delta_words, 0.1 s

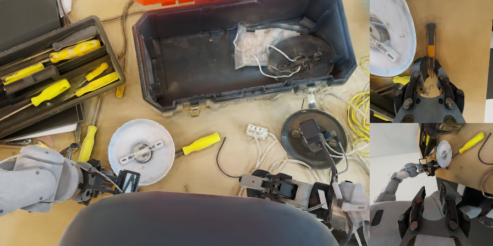R 109 803 31, -87 42 26, 41 91 -12, 37. L -179 1014 35, 30 95 0, -25 8 -97, 12. Camera 1027, 0 99 17, 100 0 0

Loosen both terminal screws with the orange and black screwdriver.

R tipaway 0 close 1 L up 3 near 1 tipaway 0 close 12
